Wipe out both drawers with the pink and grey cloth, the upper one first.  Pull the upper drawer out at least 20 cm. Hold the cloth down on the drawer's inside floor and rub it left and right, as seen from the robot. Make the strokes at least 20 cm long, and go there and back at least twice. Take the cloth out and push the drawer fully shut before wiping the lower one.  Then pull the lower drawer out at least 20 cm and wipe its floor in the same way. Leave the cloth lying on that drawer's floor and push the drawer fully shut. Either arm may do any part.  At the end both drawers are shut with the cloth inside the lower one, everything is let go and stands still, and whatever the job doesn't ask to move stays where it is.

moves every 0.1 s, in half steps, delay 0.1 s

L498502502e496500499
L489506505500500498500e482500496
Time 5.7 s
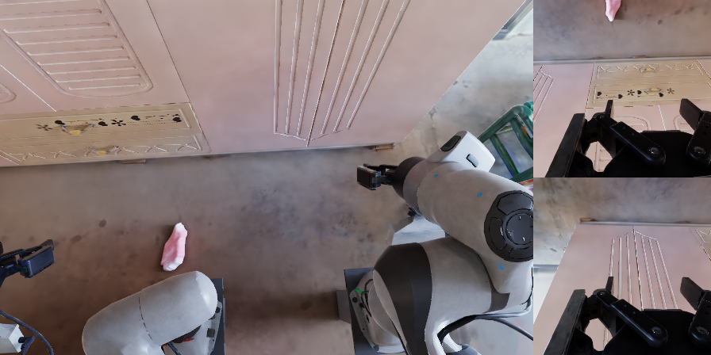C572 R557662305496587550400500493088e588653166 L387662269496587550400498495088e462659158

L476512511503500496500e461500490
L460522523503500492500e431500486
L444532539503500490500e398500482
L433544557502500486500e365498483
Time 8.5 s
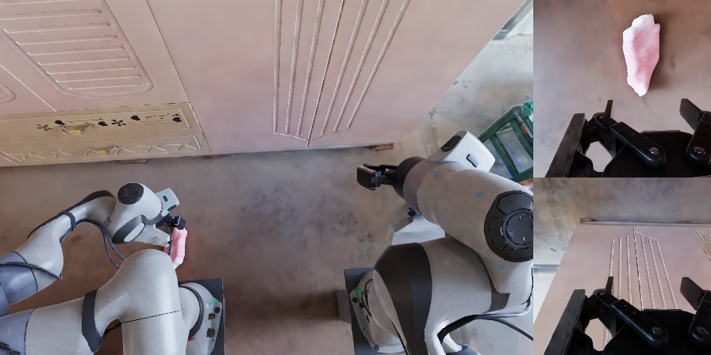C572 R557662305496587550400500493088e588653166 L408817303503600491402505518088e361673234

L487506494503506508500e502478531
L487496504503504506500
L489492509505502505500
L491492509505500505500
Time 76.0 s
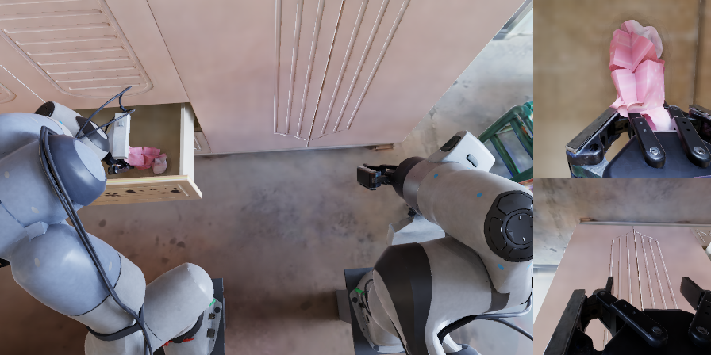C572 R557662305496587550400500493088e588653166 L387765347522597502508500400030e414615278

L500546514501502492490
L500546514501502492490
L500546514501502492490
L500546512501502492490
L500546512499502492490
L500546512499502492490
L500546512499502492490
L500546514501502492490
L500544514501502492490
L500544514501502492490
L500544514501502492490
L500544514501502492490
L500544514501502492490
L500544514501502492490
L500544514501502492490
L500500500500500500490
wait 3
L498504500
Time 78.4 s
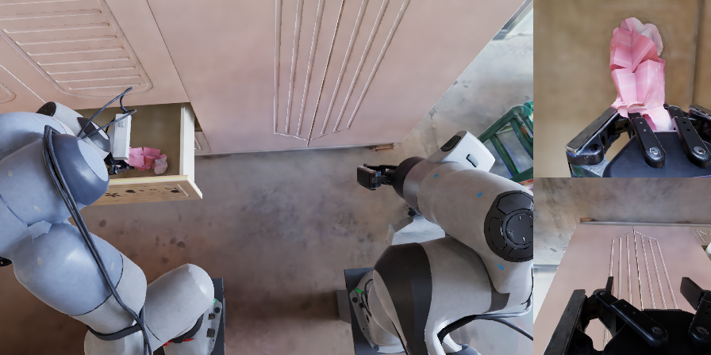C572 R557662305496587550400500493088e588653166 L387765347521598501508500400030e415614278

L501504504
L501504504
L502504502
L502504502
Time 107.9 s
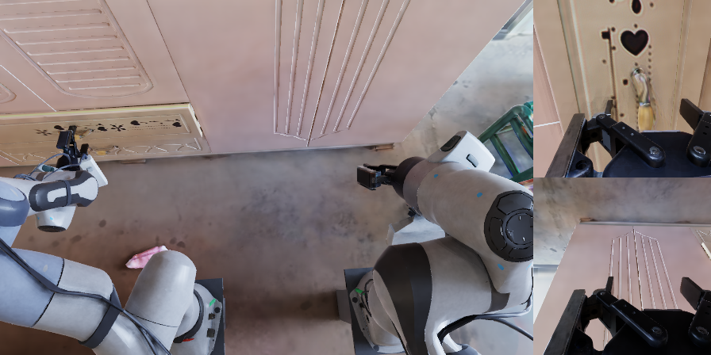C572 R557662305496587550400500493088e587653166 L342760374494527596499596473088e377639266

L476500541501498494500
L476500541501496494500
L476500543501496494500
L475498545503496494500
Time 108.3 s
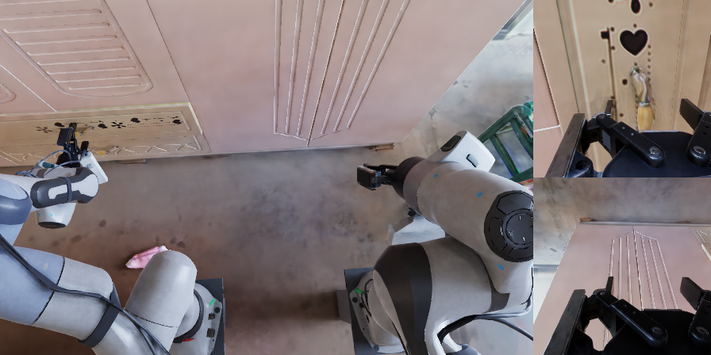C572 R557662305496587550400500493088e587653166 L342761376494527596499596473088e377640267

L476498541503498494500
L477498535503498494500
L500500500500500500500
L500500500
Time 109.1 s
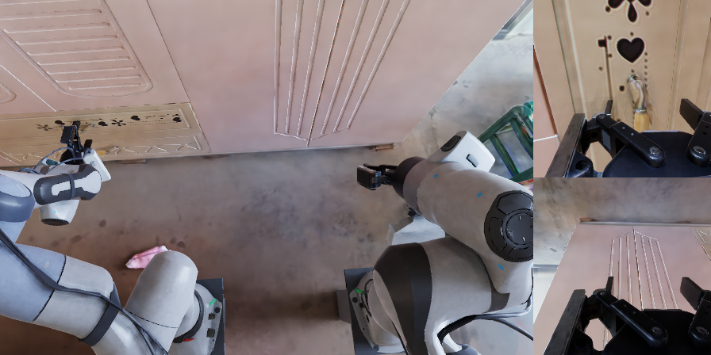C572 R557662305496587550400500493088e587653166 L344762378494528596500596472088e378640269

L488494500
L485492480504498501500
L483490461506498499500
L483488433510498499500
L490488412514500498500
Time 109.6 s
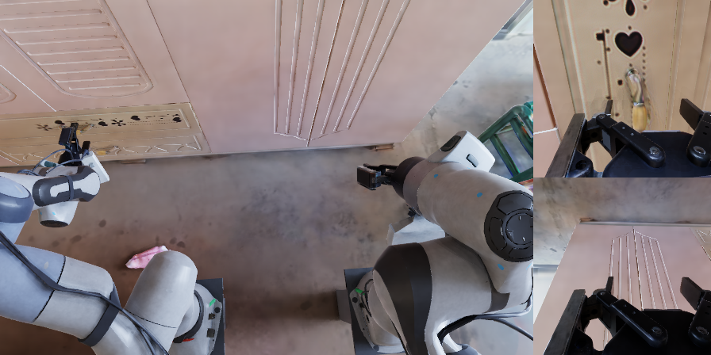C572 R557662305496587550400500493088e587653166 L342762376492527596500596473088e377641267

L499486405514502498500
L507506408514506498500
L512524417514506498500
L515532435512508500500
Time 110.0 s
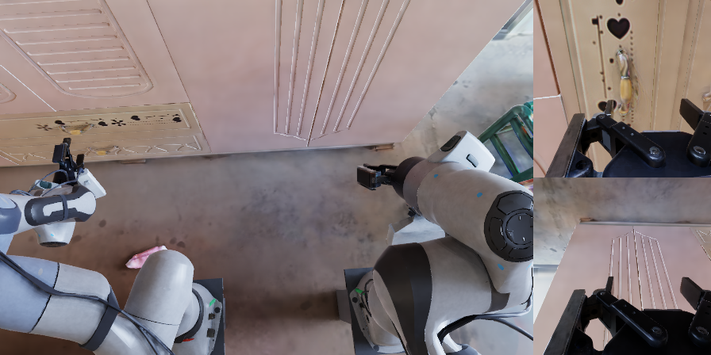C572 R557662305496587550400500493088e587653166 L338763363490522597501598478088e374641261

L518558460510508499500
L519576482508508499500
L518582499506508499500
L511592508506508499500
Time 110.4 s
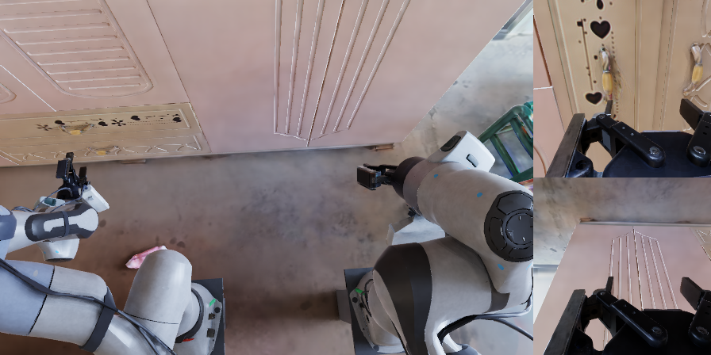C572 R557662305496587550400500493088e587653166 L339771355489520597501598480088e371646258

L507598511506508499500
L504594513506508499500
L506598515506508499500
L508600517506510501500
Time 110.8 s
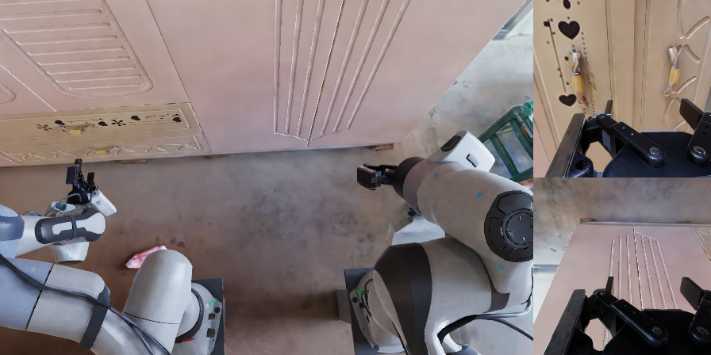C572 R557662305496587550400500493088e587653166 L339784354489519597502598481088e367658259

L508592517506510501500
L507588535504510501500
L505582551504510501500
L507562551504510501500
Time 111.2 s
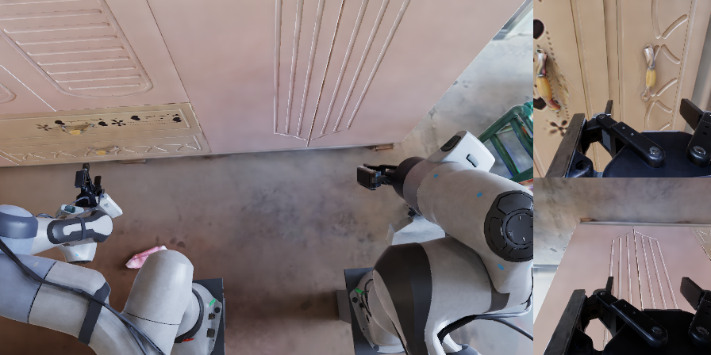C572 R557662305496587550400500493088e587653166 L339797356489519598502598481088e366670262

L505546561504508501500
L504532561502508498500
L500522561503506496500
L499516548501504496500
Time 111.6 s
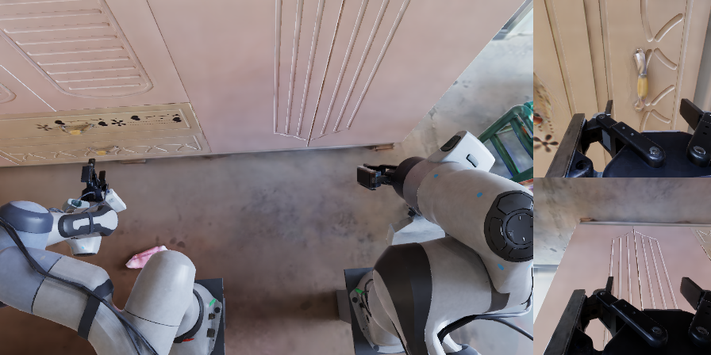C572 R557662305496587550400500493088e587653166 L339802364491517598499599483088e367679266

L498514542501502494500
L497514536499502492500
L497514534499500492500
L498514532499500492500
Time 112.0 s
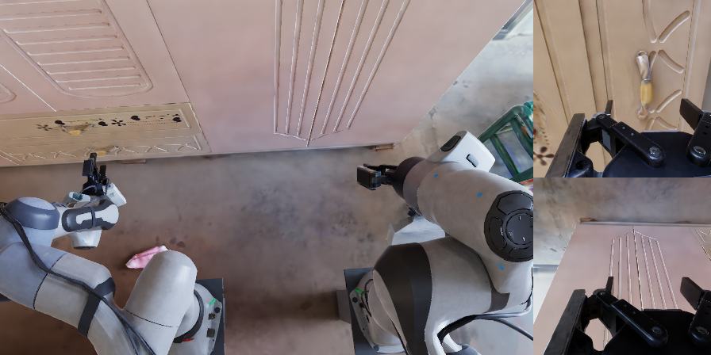C572 R557662305496587550400500493088e587653166 L339803369492517598497599483088e368681269

L498514532499500492500
L498514530499500490500
L498514530499500490500
L496514528499498492500
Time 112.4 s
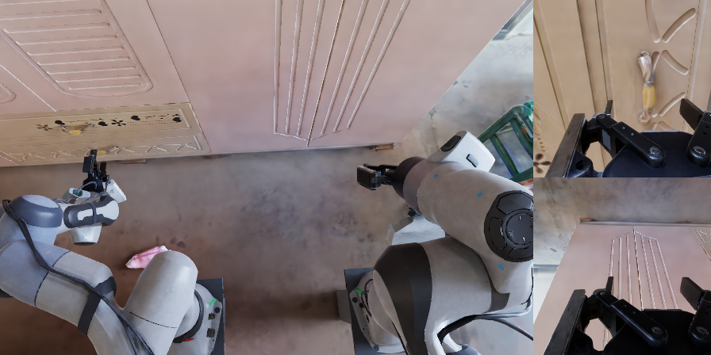C572 R557662305496587550400500493088e587653166 L339803372493517598497598483088e369682270

L497512522501498492500
L498512516501498492500
L498512512501500492500
L499512510499500492500
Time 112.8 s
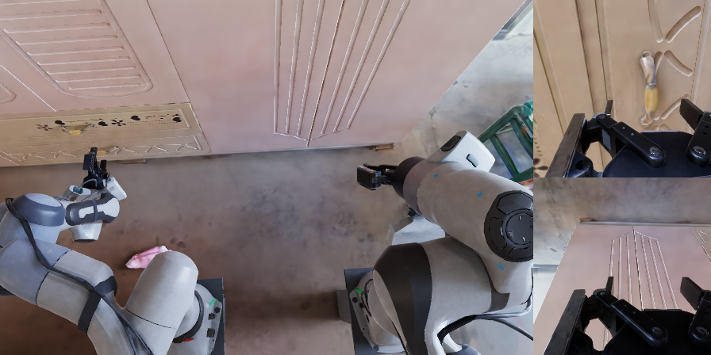C572 R557662305496587550400500493088e587653166 L339803374493517598497599483088e369683271

L499512510499500492500
L501510508499500492500
L501510508501500494500
L501508506
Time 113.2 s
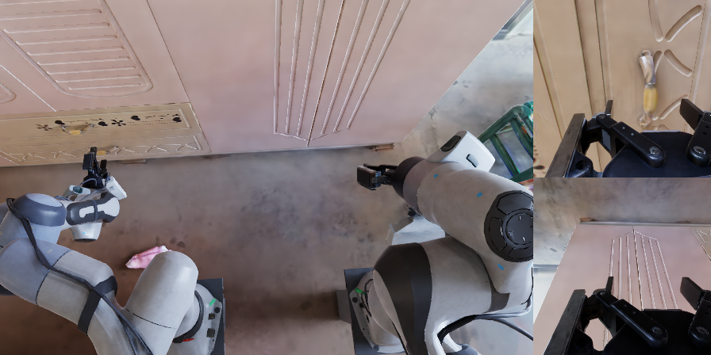C572 R557662305496587550400500493088e587653166 L338804375492517598500599483088e369684271

L502506502
hold
hold
L502496500
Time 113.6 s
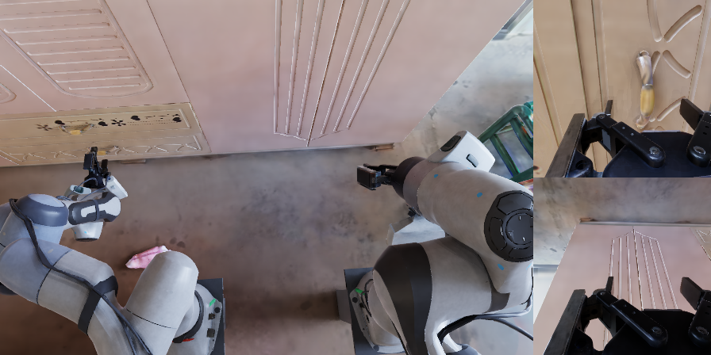C572 R557662305496587550400500493088e587653166 L338805376492517598501599483088e370685271

L502496500
L504496499
L504496499
L502496498
L502496498
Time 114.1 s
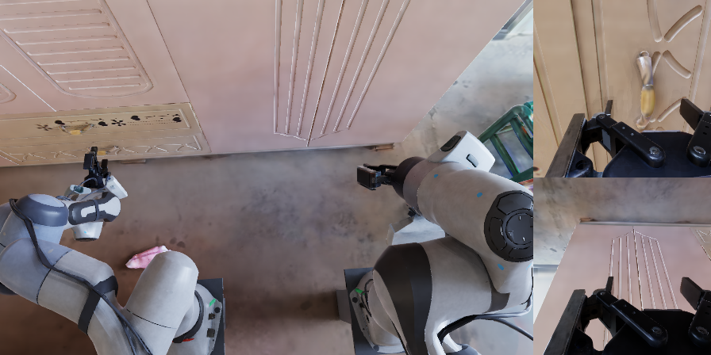C572 R557662305496587550400500493088e587653166 L338805376493517598501599483088e370685271

L500496498
L500496498
L500496498
L500496498498500500460
L500496498498500500460
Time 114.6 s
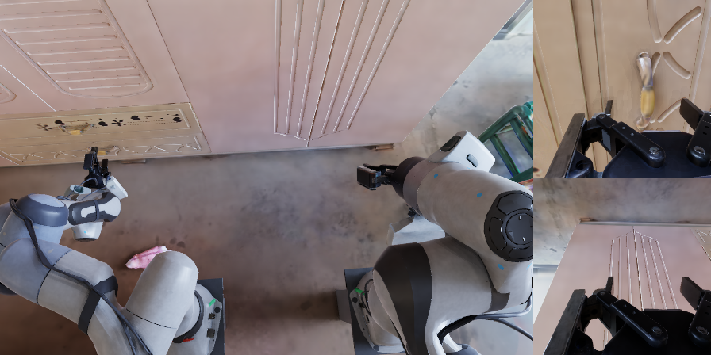C572 R557662305496587550400500493088e587653166 L339805376493517598501599483088e370685271

L500496498500500500460
L500496498500500500460
L500496498500500500460
L500496498500500498460
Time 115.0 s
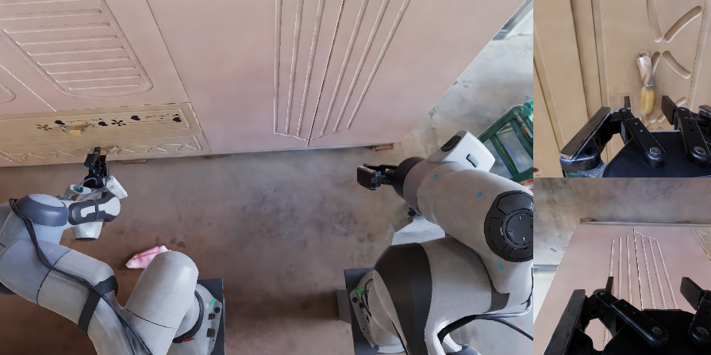C572 R557662305496587550400500493088e587653166 L338805376493517598501599483041e370685271

L502498498500500498465
L502494498502500500481
L502494498502500500481
L502494498502500500481
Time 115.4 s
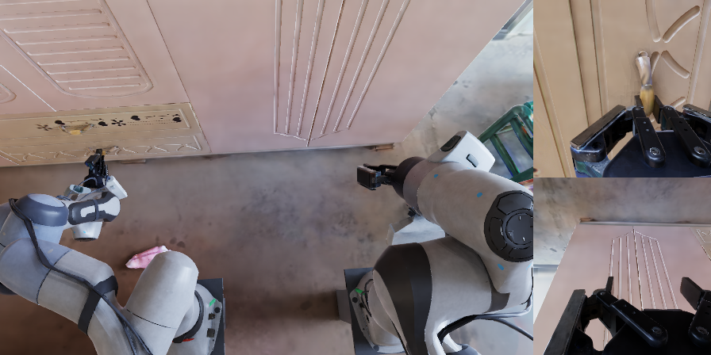C572 R557662305496587550400500493088e587653166 L338805376493518598501598482019e369685271

L502494498
L502494498
L503494478
L506494458e493482489
L508494428e487472476
L510494402
L511494394
L512494385
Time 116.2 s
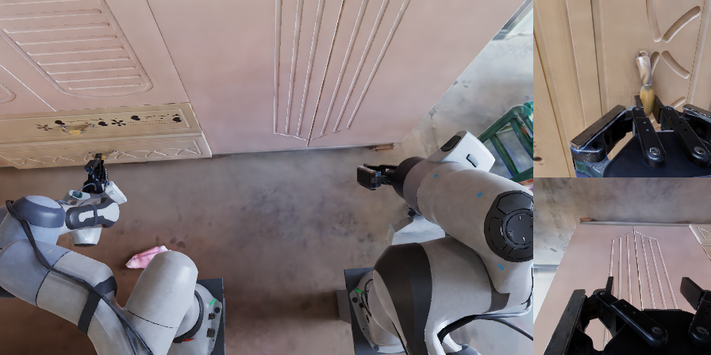C572 R557662305496587550400500493088e587653166 L339805369493517598501598483019e368683269

L515494383
L513494393
L515496395
L515496397
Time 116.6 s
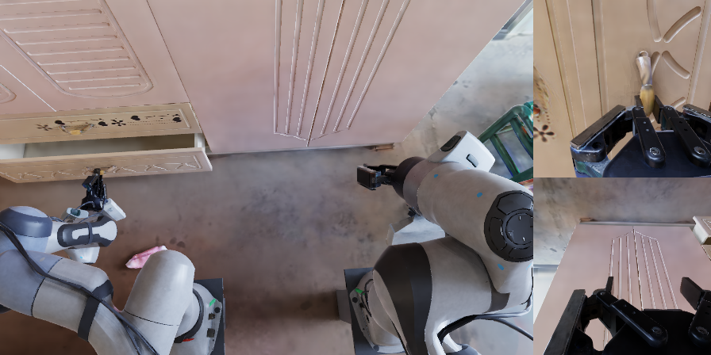C572 R557662305496587550400500493088e587653166 L339805354493517598502599483019e365680262

L515496405
L518496402
L518496400
L518496404
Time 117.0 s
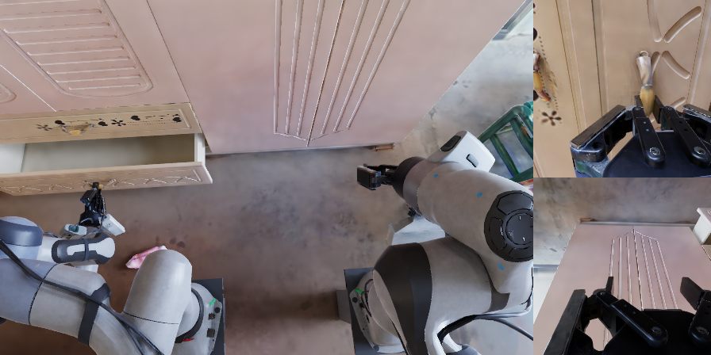C572 R557662305496587550400500493088e587653166 L340805341493517598502599483019e363677256

L520496400
L520496400
L521496406
L520496430
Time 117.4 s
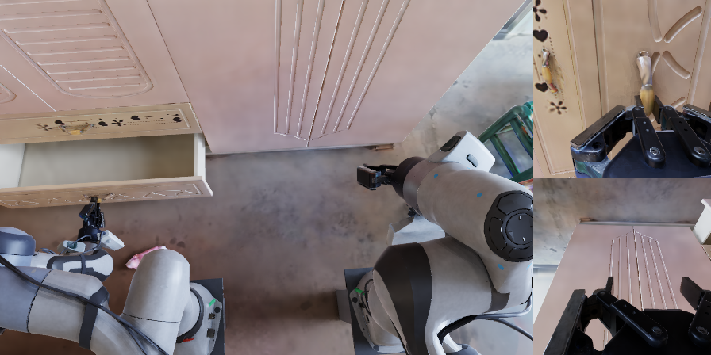C572 R557662305496587550400500493088e587653166 L341805327492517598502599483019e362676251

L521496440
L519496452
L520496458
L519496462
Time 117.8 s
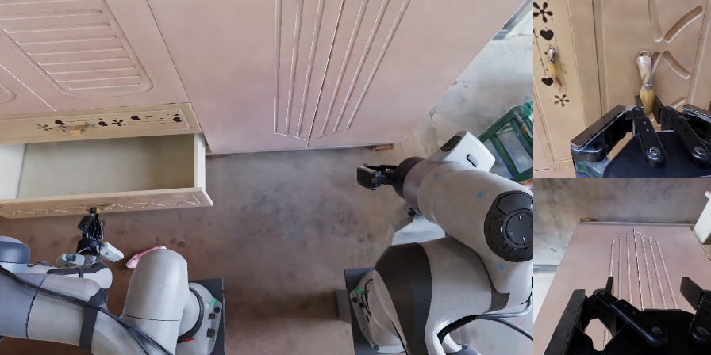C572 R557662305496587550400500493088e587653166 L341805318492517598503599483019e361675246

L519496466
L521496469
L521496469
L521496469
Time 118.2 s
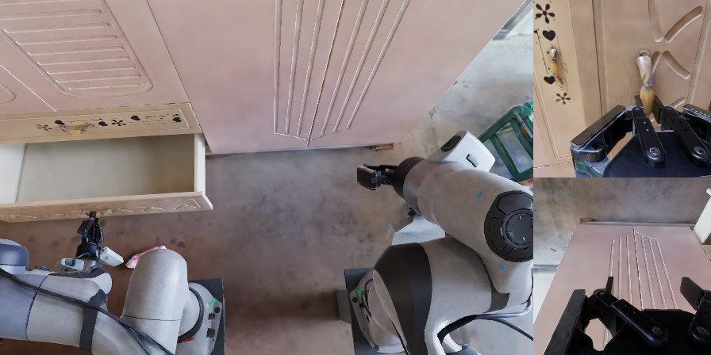C572 R557662305496587550400500493088e587653166 L341805314492517598503599483019e361675245

L521496469
L520496471
L519496476
L521496483
